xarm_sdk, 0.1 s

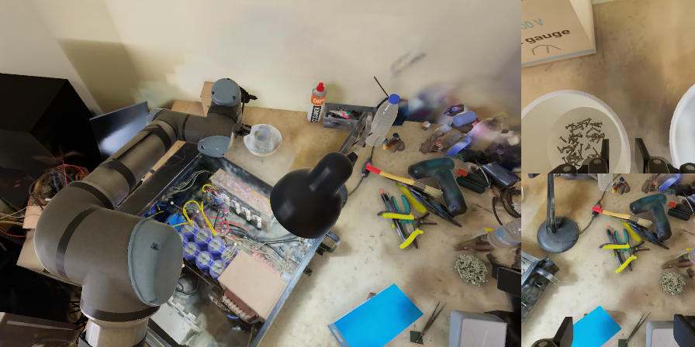R 373 -406 438, 48 1 -88, 2 -100 0, 88. L 879 142 57, 33 8 -94, -9 -99 -12, 26. Camera 227 -43 865, 52 7 -85, 13 -99 0
right.set_servo_cartesian([373.0, -405.8, 437.5, 180.0, -28.8, 1.1])
right.set_gripper_position(850)
left.set_servo_cartesian([879.1, 142.4, 57.4, -172.8, -18.6, -7.7])
left.set_gripper_position(254)

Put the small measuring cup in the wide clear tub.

left.set_servo_cartesian([870.0, 138.7, 90.6, -172.8, -18.6, -7.7])
left.set_gripper_position(255)
